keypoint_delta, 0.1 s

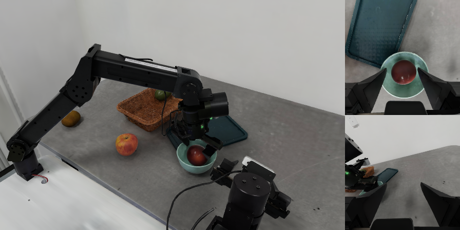R 189 460 400, 42 26 87, 84 26 -48, 87. L 73 526 556, 15 97 17, 71 1 -71, 80. Camera 585, 0 58 82, 100 1 0

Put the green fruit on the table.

R500500500 L492455504501500497496499505
